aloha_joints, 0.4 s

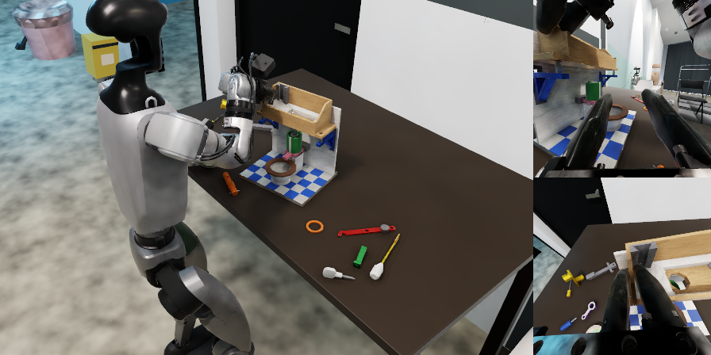R joints -58 13 13 -1 61 70 -68, 368 70 214, 82 25 -51, 29 -96 0, 5. L joints -6 35 -45 18 -43 -51 -28, 253 30 116, 58 -75 32, -81 -58 9, 40. Camera -293 -829 783, 47 65 -60, 81 -58 0
[-0.107, 0.616, -0.784, 0.323, -0.748, -0.899, -0.492, 0.56, -1.021, 0.226, 0.231, -0.019, 1.073, 1.224, -1.181, 0.07]

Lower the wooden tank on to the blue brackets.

[-0.107, 0.616, -0.784, 0.323, -0.748, -0.899, -0.492, 0.56, -1.013, 0.221, 0.238, -0.023, 1.062, 1.213, -1.170, 0.00]
